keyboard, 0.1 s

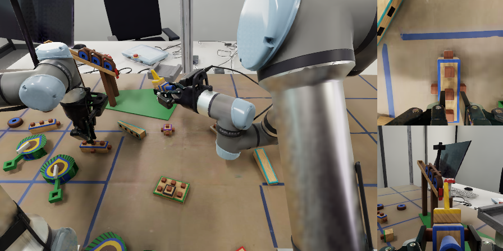R -93 386 623, -78 11 62, 62 -3 79, 53. L -344 525 520, 0 100 -1, -4 -1 -100, 20. Camera 587, 0 67 75, 100 1 0

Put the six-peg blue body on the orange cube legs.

R> x39 L> z4
